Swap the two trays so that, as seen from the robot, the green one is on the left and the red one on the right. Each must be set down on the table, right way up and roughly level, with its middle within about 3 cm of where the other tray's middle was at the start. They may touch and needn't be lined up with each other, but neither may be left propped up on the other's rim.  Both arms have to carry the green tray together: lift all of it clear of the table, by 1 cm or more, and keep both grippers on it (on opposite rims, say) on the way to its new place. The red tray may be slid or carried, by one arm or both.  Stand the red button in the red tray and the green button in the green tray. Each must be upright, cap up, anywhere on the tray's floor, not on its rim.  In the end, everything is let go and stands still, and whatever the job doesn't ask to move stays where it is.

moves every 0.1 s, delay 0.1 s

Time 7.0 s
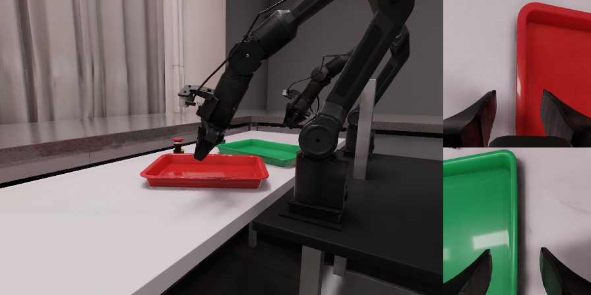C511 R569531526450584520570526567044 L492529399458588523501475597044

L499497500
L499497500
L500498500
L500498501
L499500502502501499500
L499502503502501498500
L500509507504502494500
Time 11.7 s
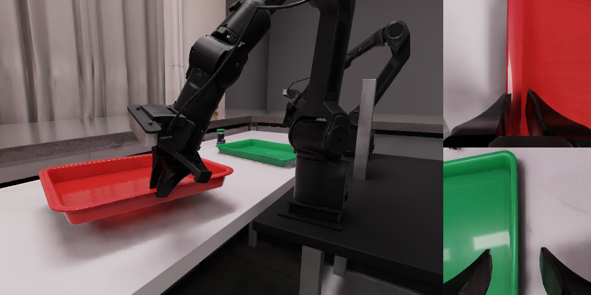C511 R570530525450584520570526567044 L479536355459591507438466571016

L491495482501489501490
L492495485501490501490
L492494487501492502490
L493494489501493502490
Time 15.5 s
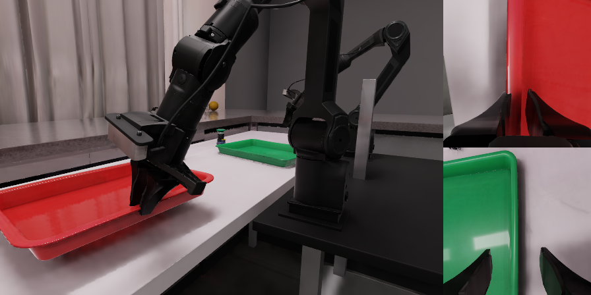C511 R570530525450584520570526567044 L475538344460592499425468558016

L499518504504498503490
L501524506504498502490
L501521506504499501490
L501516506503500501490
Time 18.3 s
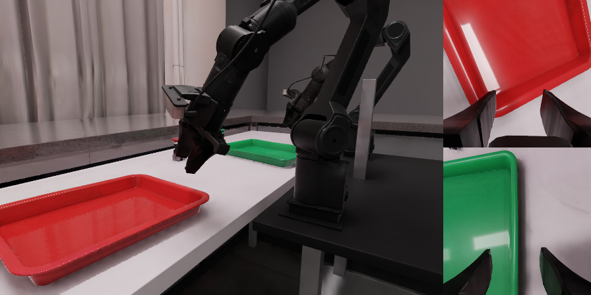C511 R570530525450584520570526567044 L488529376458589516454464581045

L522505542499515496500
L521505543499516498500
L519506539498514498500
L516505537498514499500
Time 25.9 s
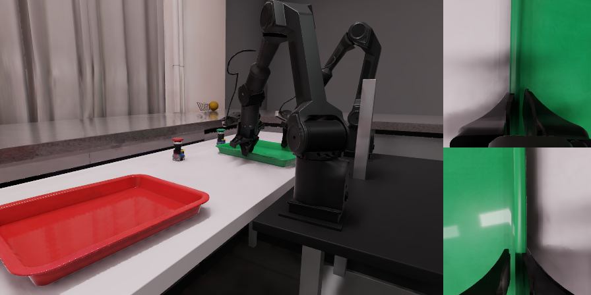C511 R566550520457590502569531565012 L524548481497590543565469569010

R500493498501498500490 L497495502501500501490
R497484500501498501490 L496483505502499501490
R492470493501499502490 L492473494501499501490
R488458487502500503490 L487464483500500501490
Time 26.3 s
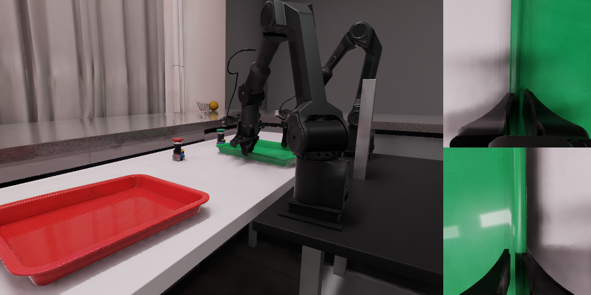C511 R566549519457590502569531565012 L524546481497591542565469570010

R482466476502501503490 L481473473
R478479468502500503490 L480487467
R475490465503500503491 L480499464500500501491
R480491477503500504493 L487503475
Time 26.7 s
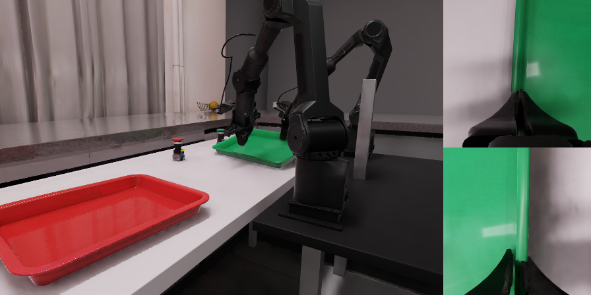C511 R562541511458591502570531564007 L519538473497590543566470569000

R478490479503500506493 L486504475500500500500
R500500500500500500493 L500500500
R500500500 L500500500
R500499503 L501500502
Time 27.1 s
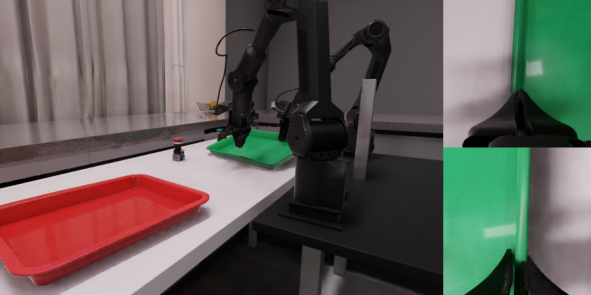C511 R560541505459591502571530564007 L517538467498590543566469569000

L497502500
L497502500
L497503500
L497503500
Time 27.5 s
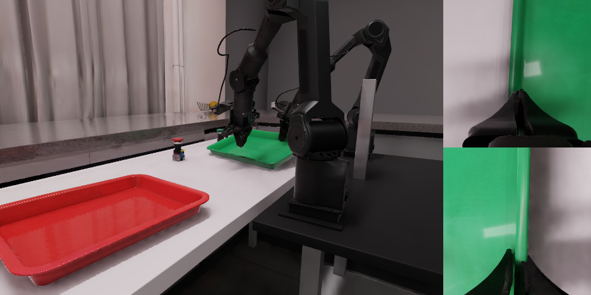C511 R560541505459591502571531564007 L518537467498590543566469569000

R502507503 L495502502499500500540
R505515505 L493501505499501501540
R507522506501499500493 L488498511499502501533
R509526507 L485497515499503501512
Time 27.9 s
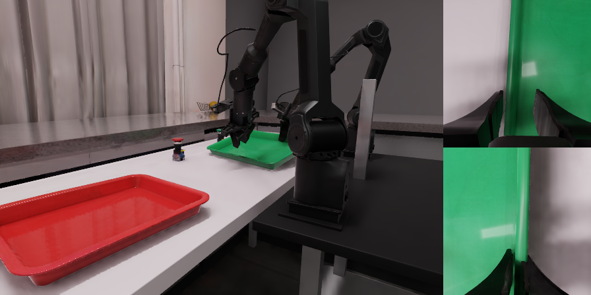C511 R560543506457590502571532563007 L517536469498590544566469568036

R509525506502499497493 L485499513498503501500
R509523504502498496493 L487501510498503501500
R509519503502498496492 L492504504
R509517501501497497492 L494505501
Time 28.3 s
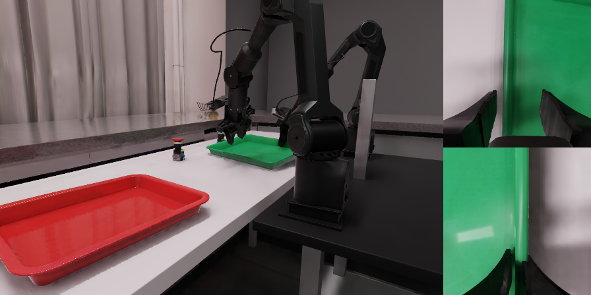C511 R560547507456590503571533562009 L514534473498590544569469566043

R510513500501497496529 L496505499
R510510500501497496528 L496505499
R508504500500498497521 L496505499
R504497500 L496505499
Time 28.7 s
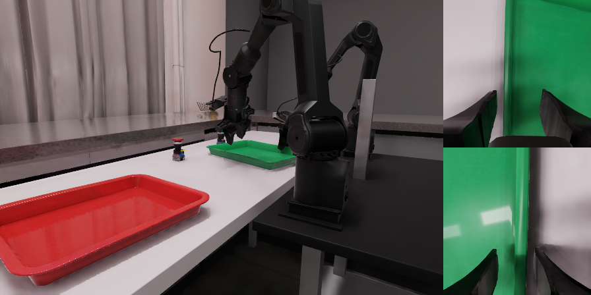C511 R562551507459591502571531563035 L514534473498590544569469565043

R503491502 L496505500
R501486504 L496505500
R501475508501499502500 L497503500
R502469510 L497502499
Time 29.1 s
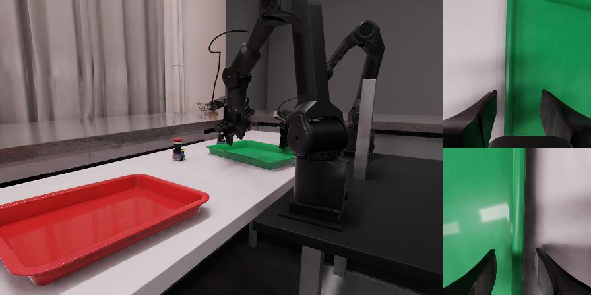C511 R563549507461592501572530563036 L514535473498590543569470566043

R503472509 L497502499
R500478512501499501507 L497502500
R497484514501500500507 L497502500
R495486515 L498502500
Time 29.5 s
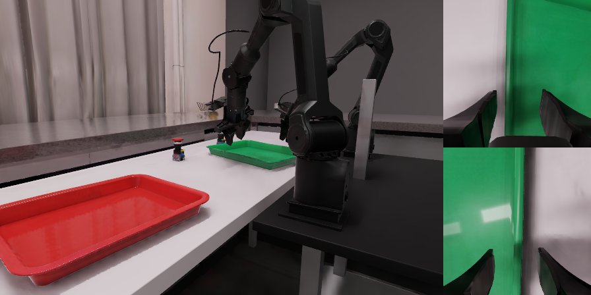C511 R564542509460592501572531563041 L513535473498590543569470566043

R495487513 L498503499
R497490511500499500500 L498503499
R497492508 L498503499
R497494508 L497503499
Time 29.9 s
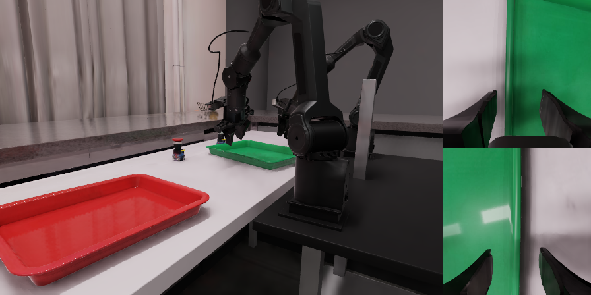C511 R562538513460592501572530562043 L513535473498590543569470566043

R496496508 L498503499
R495497509 L498502500
R495498507 L498502500
R496498504 L498502500
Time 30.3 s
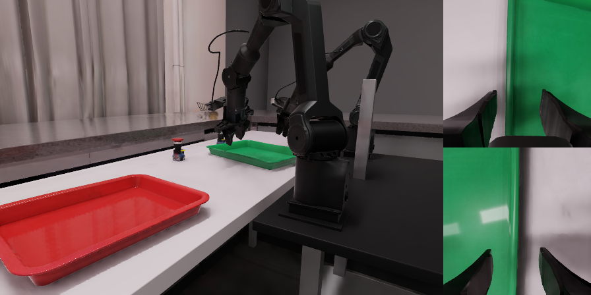C511 R562537515461592501571530563043 L513535473498590543569470566043

R498498502 L498502500
R498498501 L498501500
R498498501 L498501500
R498498501
R498498501
R498498501
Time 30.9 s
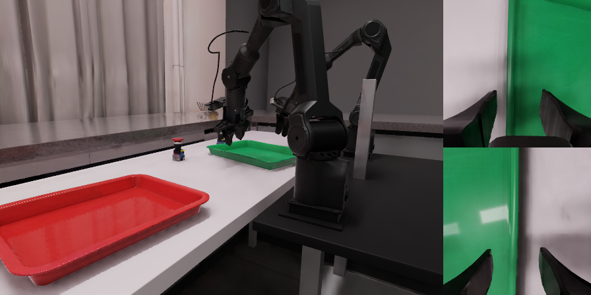C511 R561537516461592501571530564043 L513535473498590543569470566043

hold
hold
hold
hold
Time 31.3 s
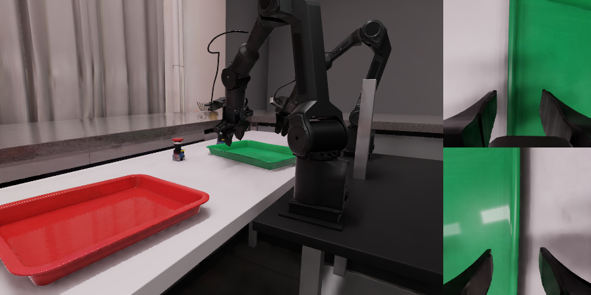C511 R561537516460592501571530563043 L513536473498590543569470566043

L501500500
L503499500
L504498500501500500500
L503498500
L502498499
L502498499
L502498499
L502498499
L502498499
L501498500
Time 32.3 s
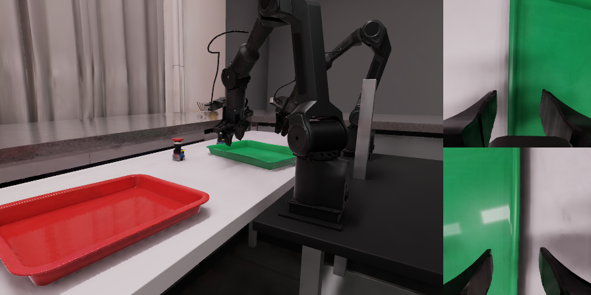C511 R561537516460592501571530563043 L513536473498591542570471566043

hold
hold
hold
hold
R501501500
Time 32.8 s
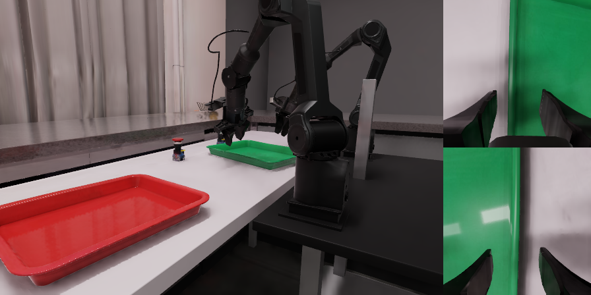C511 R561537516460592501571530563043 L513535473498590543569470566043

R501502500499501500500
R502502500
R502502500
R502502500
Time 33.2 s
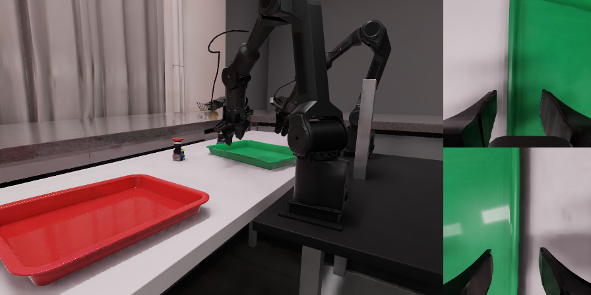C511 R561537516460592501572531563043 L513535473498590543569470566043

R502502500
R502502499
R502502499
R502502499
R502502499
R502502499
R502502499
R502502499
R501502499
hold
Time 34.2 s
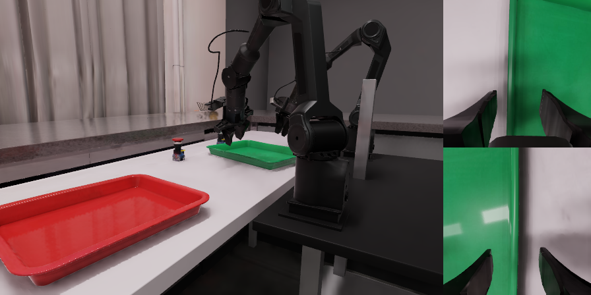C511 R561537516460592500572531562043 L513535473498590543569470566043

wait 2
R495510497500500499500 L499510501
R491520493 L497520501
R490527492 L501529503
R490529492 L505535504499501499500
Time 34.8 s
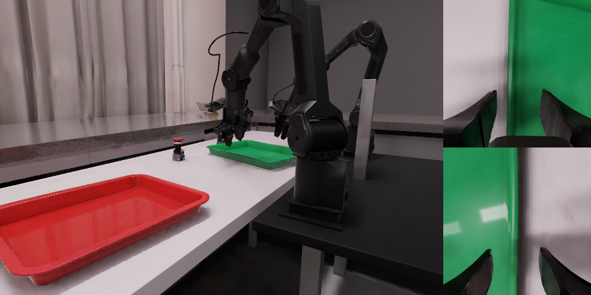C511 R560541515462592500572530562043 L513537473498590544569469566043

R492523494 L507531504
R493518495 L506525504
R495511497 L504517502
R496507498 L502513501
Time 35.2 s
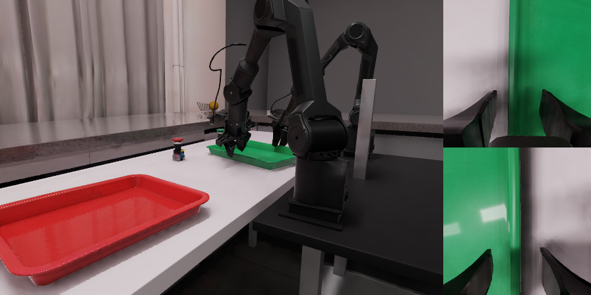C511 R558549513462592500573530561043 L515546475499590544569469565043

R497503498501498500460 L502509500498500499460
R498501498501498500460 L502508499498500499460
R499500499501499500472 L501506499498500500471
R500500499501499500488 L501506499498501500490
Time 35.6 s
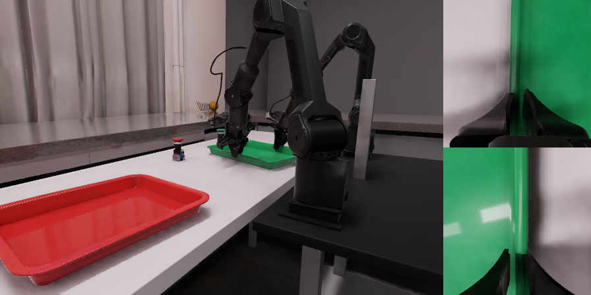C511 R557551513462592500573530561012 L515548475499590544569469565010

R500501499501499500489 L500506499499501500490
R500501500501499500489 L500506499499501500490
R497490501501499501490 L500493501500500500490
R494479502501499502490 L499481504501500500490
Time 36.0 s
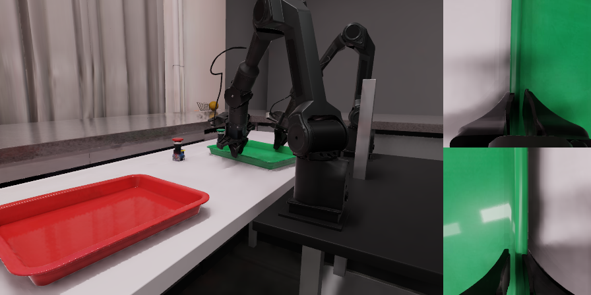C511 R557551513462592500573530561012 L515548475499590544569469565010

R491466491501500503490 L496472491500500500490
R487455481502500504490 L493464478499500500490
R483464470502501504490 L490475467
R482478463501500503490 L489489460498501498490
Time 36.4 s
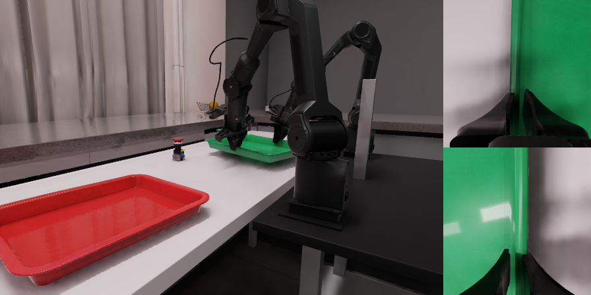C511 R555543509461592500572531562012 L513540472498589545569469565010

R481489461501500503490 L490501458497501498490
R484492472501500504490 L494504469498501497490
R482492472501500504490 L493505469498501497490
R479492468501500504490 L490505466498501497490
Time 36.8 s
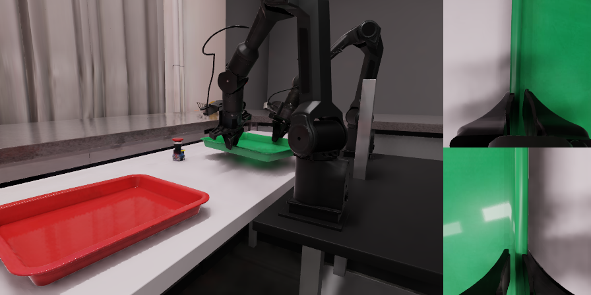C511 R552541497461592500573530561012 L510538460498590544569469565010

R476491462501500504490 L489505460498502496490
R480491472501500504490 L494505470498502496490
R479491473501500503490 L492505471498502496490
R477491470 L488505468498501496490
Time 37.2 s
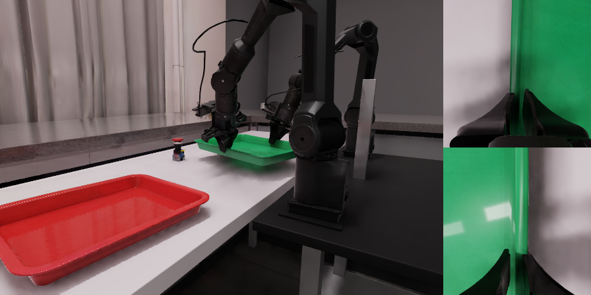C511 R548541486461592501573531561012 L505538450498590544570469565010

R474491465 L485505463498502496490
R480491476 L492505474499502496490
R481491480501501502490 L492504478499502496490
R482491482 L490504480499502496490
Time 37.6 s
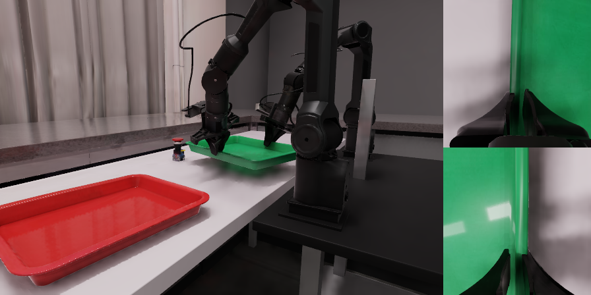C511 R542541477461592501573531561012 L499538440498590544570470565010

R481491481 L490503480499502496490
R483491484 L492503483499502497490
R486490487 L493503486500502497490
R489490491 L497503491500502496490
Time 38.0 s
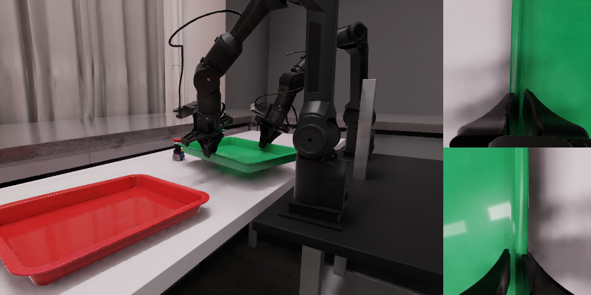C511 R537541470461592501573531561012 L494538434498590543570470565010

R492491494501501502490 L498503493500502496490
R493492496 L499502495500502497490
R493492496 L498502495500502497490
R494492496501501501490 L497502495500502497490
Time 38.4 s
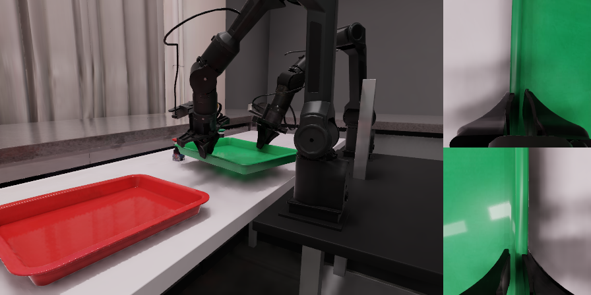C511 R535541467460592501573531561012 L492538431497590543570471565010

R494492496 L497502495499502497490
R495492498 L497502497499502497490
R498493500 L499502499500502497490
R499493501 L502503500500502497490
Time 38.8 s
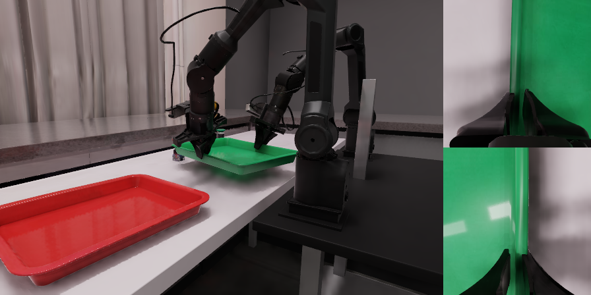C511 R533542466460592500573532561012 L490538429496590543570472565011

R500493502 L503503500500502496490
R500492502 L503503501500502496490
R501492503 L504503501500502496490
R500492503 L503503501500502496490
R500492503 L503503501500502496490
R501492502 L503503501500502496490
R500492502 L503503501500502496490
R500492503 L503503501500502496490
